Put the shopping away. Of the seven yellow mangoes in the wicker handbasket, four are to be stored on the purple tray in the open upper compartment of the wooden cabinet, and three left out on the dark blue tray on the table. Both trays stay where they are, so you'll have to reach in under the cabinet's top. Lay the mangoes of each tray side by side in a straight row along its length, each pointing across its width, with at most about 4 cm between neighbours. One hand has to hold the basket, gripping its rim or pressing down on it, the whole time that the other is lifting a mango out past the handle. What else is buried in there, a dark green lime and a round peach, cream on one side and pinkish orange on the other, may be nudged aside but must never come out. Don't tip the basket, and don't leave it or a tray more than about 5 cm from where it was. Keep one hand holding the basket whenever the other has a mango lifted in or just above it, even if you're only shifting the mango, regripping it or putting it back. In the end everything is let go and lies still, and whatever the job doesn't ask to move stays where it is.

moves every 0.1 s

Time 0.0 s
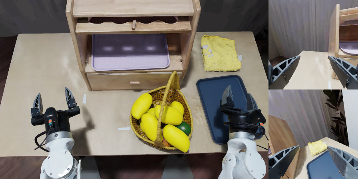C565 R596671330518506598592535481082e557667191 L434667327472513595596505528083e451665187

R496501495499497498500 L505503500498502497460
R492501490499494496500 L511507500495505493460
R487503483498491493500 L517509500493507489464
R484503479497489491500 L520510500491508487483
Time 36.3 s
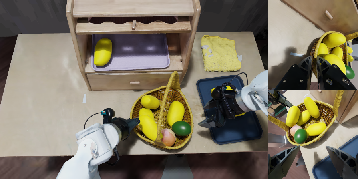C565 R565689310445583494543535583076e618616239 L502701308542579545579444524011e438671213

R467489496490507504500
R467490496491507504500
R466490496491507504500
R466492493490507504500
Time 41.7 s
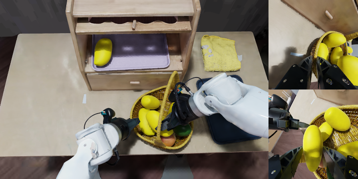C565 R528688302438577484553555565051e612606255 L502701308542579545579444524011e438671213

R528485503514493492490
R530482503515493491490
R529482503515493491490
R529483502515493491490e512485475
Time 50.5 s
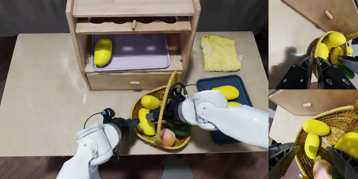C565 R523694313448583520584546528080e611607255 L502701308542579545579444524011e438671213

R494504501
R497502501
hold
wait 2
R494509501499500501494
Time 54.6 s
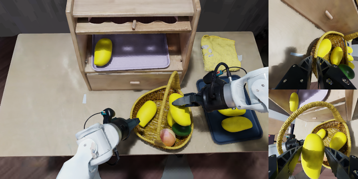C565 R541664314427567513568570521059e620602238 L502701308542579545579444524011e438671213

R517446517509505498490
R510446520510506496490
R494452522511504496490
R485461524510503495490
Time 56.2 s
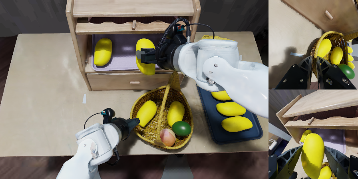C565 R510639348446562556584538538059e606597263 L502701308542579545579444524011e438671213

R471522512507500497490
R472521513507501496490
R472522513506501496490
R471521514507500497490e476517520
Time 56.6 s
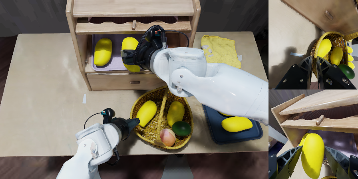C565 R499646354450558564586530541059e598600271 L502701308542579545579444524011e438671213

R474523516506500497490e476519518
R476523516505500498490
R485515511503501499490
R491515510
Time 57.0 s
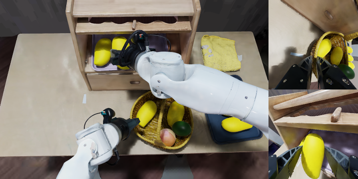C565 R492652360451554568587525542059e590606277 L502701308542579545579444524011e438671213

R494514514501500499490
R495514512
R497515508
R499513507
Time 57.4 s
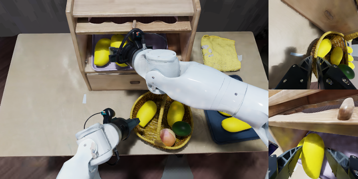C565 R490656365451554569587524543059e586607279 L502701308542579545579444524011e438671213

R499513505
R499511504
R498510503
R499510504
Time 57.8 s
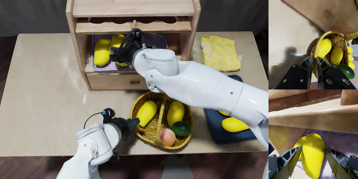C565 R490658367451554569587524543059e585608280 L502701308542579545579444524011e438671213

R499510503
R499509502
R499507501500500500514
R498505499500500500509
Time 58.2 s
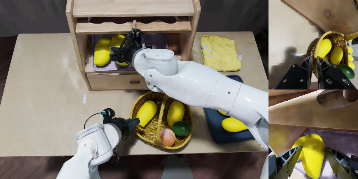C565 R490660369451553569587524542065e584609280 L502701308542579545579444524011e438671213

R499505498499500500505
R499505498
R499504498
R499504498
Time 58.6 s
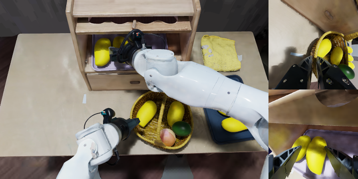C565 R490660369451554569587524542067e584609280 L502701308542579545579444524011e438671213

R499503499
R499503499
R500502499
hold
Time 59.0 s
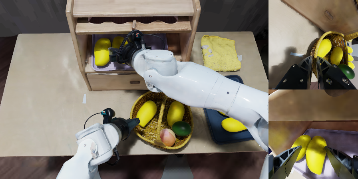C565 R490661368451554569587524542067e584609280 L502701308542579545579444524011e438671213

hold
hold
R504494495
R508487491500499499500
R515478488501496498500
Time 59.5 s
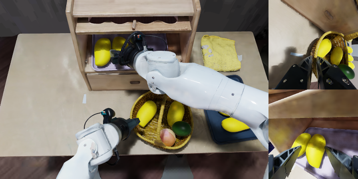C565 R492659365451556567587524544067e587608278 L502701308542579545579444524011e438671213

R520472486502494497500
R524472487503491496505
R524473488504489495505
R527476490504488494500
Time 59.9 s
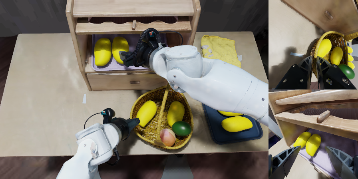C565 R501650359445557561581517557071e597602272 L502701308542579545579444524011e438671213

R528479489503487494500
R531481490504487495500e523494478
R531482490505486495500e522497477
R531485489504487496500
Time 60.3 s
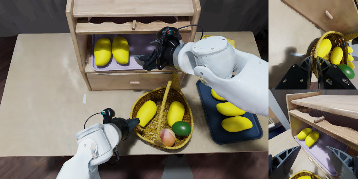C565 R512645353438559551567508573071e606599263 L502701308542579545579444524011e438671213

R531486489504487496500
R532488488505487496500
R534491488506487497500
R533494487506486497500
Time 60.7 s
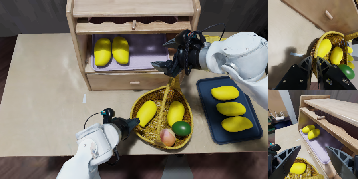C565 R524641346431560541550499587071e612597254 L502701308542579545579444524011e438671213

R533496487506486496500
R531500486506486496500
R531503484506486496500
R528509483507485496500
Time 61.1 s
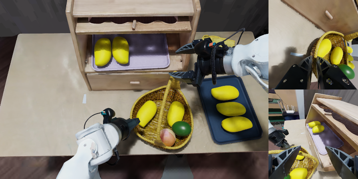C565 R535643339426561529529489595071e616597248 L502701308542579545579444524011e438671213

R525513483508485496500
R521519481507485495500
R517523480507485495500
R512526481507486495500e503510492
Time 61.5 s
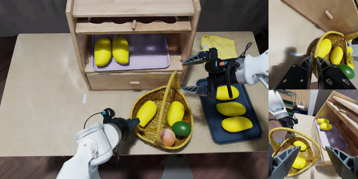C565 R542651331425564519505477597071e618598243 L502701308542579545579444524011e438671213

R509529482507487495500e503511494
R503529483507487496500
R501529483507487496500
R498531484507487496500
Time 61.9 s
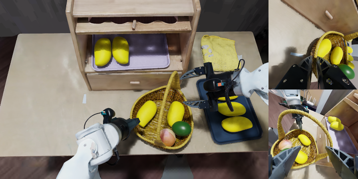C565 R544663324426567512485466593071e618601242 L502701308542579545579444524011e438671213

R496532485507487496500
R492531487507486496500
R489531488507486496500
R486530491507485495500
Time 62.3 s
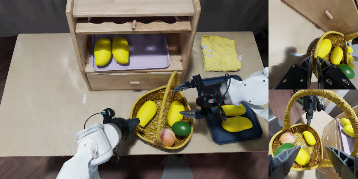C565 R540675319429570505464458584071e617604246 L502701308542579545579444524011e438671213

R484530492507484495500
R480526497507484495500
R479525500506484494500e485513524
R485513501503490496500e490511515
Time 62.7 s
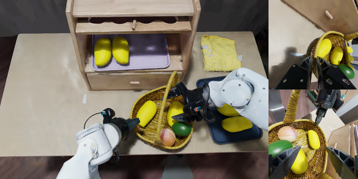C565 R533686318435576497444455570072e612607254 L502701308542579545579444524011e438671213

R486509503502493497500
R487510506504492497500
R485510504503491497500
R489509504502495498500
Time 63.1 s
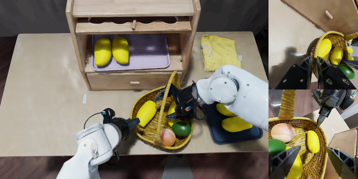C565 R528690319439579493436455562072e608610259 L502701308542579545579444524011e438671213

R492509503501497499500
R494508502501498499500
R495507502
R495506502501498499500
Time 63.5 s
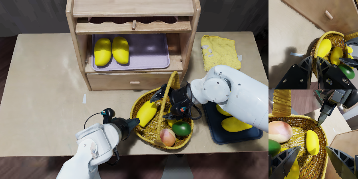C565 R525693320440579492433455560072e606611262 L502701308542579545579444524011e438671213

R496506502
R495505502500498499500
R496505502
R498502501
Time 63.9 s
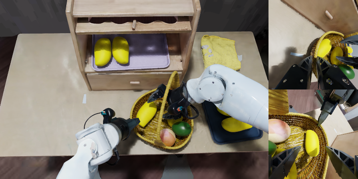C565 R524695320441580491432456559072e604612264 L502701308542579545579444524011e438671213

hold
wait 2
R496509502501498500500
R491519503501496501500
R487525502500497501500
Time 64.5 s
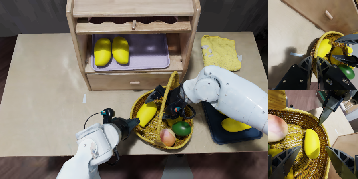C565 R521699321440580490430455556072e601614266 L502701308542579545579444524011e438671213

R487526502
R488522501
R490519501
R494512501500499500471
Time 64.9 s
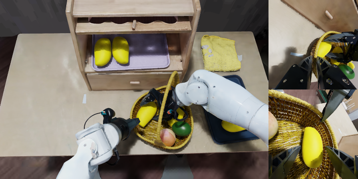C565 R517707322440580489430455555066e597618269 L502701308542579545579444524011e438671213

R496507500500499500471
R498503501501500500483
R499502500500500500485
R499502499500500500486
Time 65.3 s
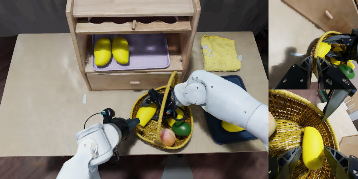C565 R516708322440580490430454554057e596619270 L502701308542579545579444524011e438671213

R499502499500500500486
R500496499500501500490
R501489499
R508478500499505502490
R515470505500510503490
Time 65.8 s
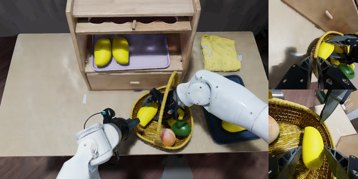C565 R518703321439579491433455559057e599617268 L502701308542579545579444524011e438671213

R512480504501507502490
R502491502e505501494
R499497502
R500498502
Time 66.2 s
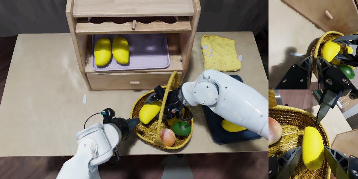C565 R520700322438578494436453561057e602616264 L502701308542579545579444524011e438671213

hold
hold
R507494502500504501490
R513490503500508502490
R520483505500513503490
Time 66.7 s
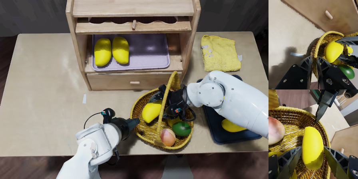C565 R524698323436577499442453566057e606615261 L502701308542579545579444524011e438671213

R524477506500516504490
R527473508500518504490
R527472508500518504490
R528471509500518504490
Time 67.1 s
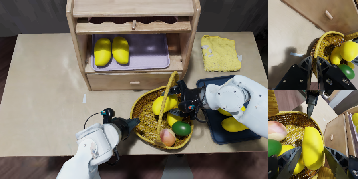C565 R535688325434574515464451579057e614610250 L502701308542579545579444524011e438671213

R529470509500519504490
R528469510500519504490
R528468510500519504490
R528467511500519505490
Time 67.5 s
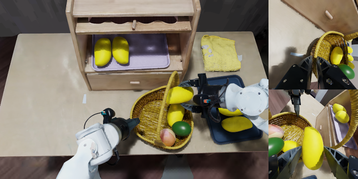C565 R547676329437570533490451587057e619606238 L502701308542579545579444524011e438671213

R528467512500519505490
R525467513500519504490
R521467514500519504490
R513467514500519504490
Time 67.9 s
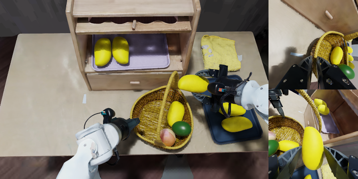C565 R557664334444567549519453586057e622603231 L502701308542579545579444524011e438671213

R509468515499519504490
R498470516499518504490
R491472518500519503490
R479476517500518503490
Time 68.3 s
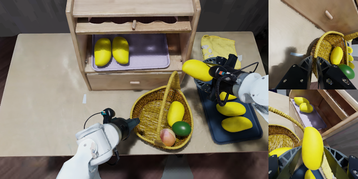C565 R558654341458566562546457577057e621603232 L502701308542579545579444524011e438671213

R472478517499517503490
R467483516499516502490e489513535
R465485516500516502490e484517540
R462494513500517504490
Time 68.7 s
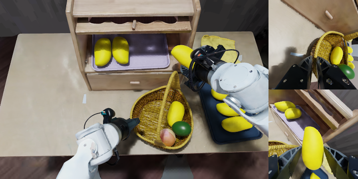C565 R547648349474566571567459562057e616607246 L502701308542579545579444524011e438671213

R462498513500517503490
R460503511499516502490
R461505511500517502490
R462508510500517503490e459511544
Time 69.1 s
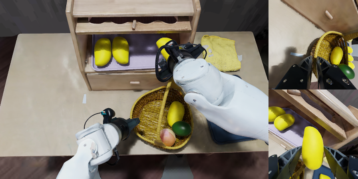C565 R533649353492565575582462542057e602617264 L502701308542579545579444524011e438671213

R461511509500517503490e456502541
R465511510501517501490
R464513508501517502490
R466516509501516502490
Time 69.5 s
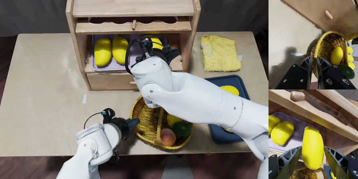C565 R520653358510564576592464518057e584619277 L502701308542579545579444524011e438671213

R468519510501514502490e452498522
R482513507500509501490e472489515
R491508512501504499490
R494509516501503499490
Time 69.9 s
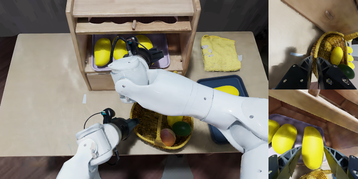C565 R513659362518563575594465507057e572618283 L502701308542579545579444524011e438671213

R494511512500503500490
R496511509e492493504
R498511507e495491504
R499507507
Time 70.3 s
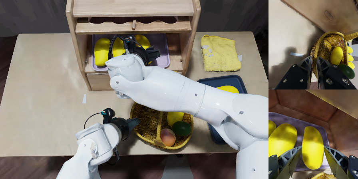C565 R512663365520564575594466505057e568617284 L502701308542579545579444524011e438671213

R499505506
R498505505
R498506505
R498507504e497493502
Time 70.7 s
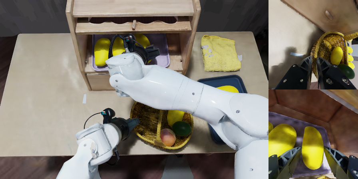C565 R512665368520564575594466505057e567616285 L502701308542579545579444524011e438671213

R498506503e497491503
R499500503501499499514
R498500501500499500509
R499500500500500500505
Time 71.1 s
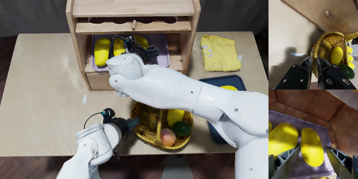C565 R512667368519564575594465505066e567615285 L502701308542579545579444524011e438671213

hold
hold
hold
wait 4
R500492493500499500500 L500500500500500500524
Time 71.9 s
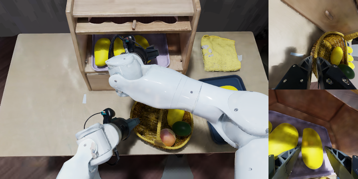C565 R512666368520564575594465505065e568614285 L502701308542579545579444524013e438671213

R500484486 L500499500500500500524
R506478482497494503500 L498493498500500500518
R512478480495489504500 L495488497
R524480484494487505466e551479483 L495480497501503501500
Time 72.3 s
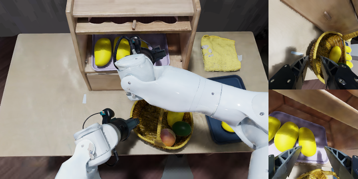C565 R515659360509569572594470517059e578610282 L502698306542579544580444524033e438671214

R528486485493485505466e552480477 L495475497502505501500
R536488489493487504480 L500477503503508501500
R535490489493489503500 L505483506504510502500e482496526
R535490491493490503500 L510489510504511502500e478494531
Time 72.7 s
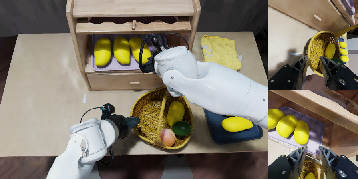C565 R527656355491577564590478538032e597604272 L503690307547578541583445512033e434670220

R534492491492490503500 L514492510504512502500
R536495491490490502500 L517495511503512501540
R536498492489491502500 L518496511503512501540e488491532
R536503493487492503500e514476484 L518498511503511501530e485488534
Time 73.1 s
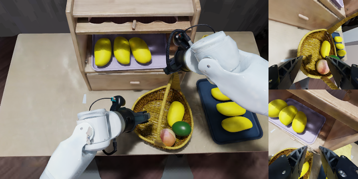C565 R539656350478585548583490555032e606601263 L511688310553577536584445495071e430667232

R535507492485492503500e507461489 L516500512503511502510
R537511493484493502500 L518501510503512501500
R535515493484494503500 L519501511503512501500e495488529
R527522492483495506500 L519502510503511502500e493485532
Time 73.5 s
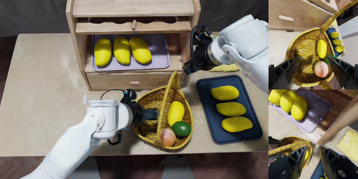C565 R551661346468592524575509566032e606591262 L519688314558576529582447478076e429663243

R523526491483497507500e489491511 L517502511504511502500
R519529492484500508500e486494514 L518503509504511502500
R518529492484502508500 L519502509503510502500e502486527
R513530491483504508500 L520501508502510502500e500481530
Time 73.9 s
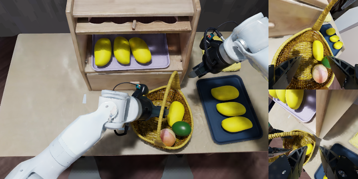C565 R556671342455589502571535561032e601590268 L527689317560576523578449463076e430658253

R510531491483506507500 L517502510502510503500
R507529491484506505500 L517503507501509503500
R505525492486506504500 L514502506501506502500e504484521
R503518494490504502500e483508514 L508501505501503501500e497482519
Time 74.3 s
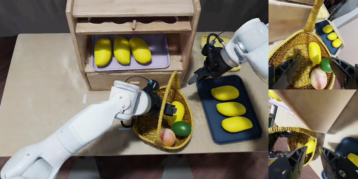C565 R558680339447584488572552547032e594596274 L534690319561578517575452454076e433653262

R501515496494502501500e487504510 L505505505501502502500
R501513497497501499500 L507507502
R499512497497501500500 L507507501500502501500e500489512
R498511496497501501500 L505505502e496485514
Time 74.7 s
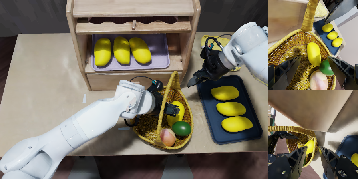C565 R558684339446583485572554543032e590598277 L537692319560578516574452452076e433649266

R498510496 L502505504
R498509497498501500500e493501504 L504505502500501501500
R497508497497501500500e491500506 L505505502e501490510
R501508497 L504503502e499487511
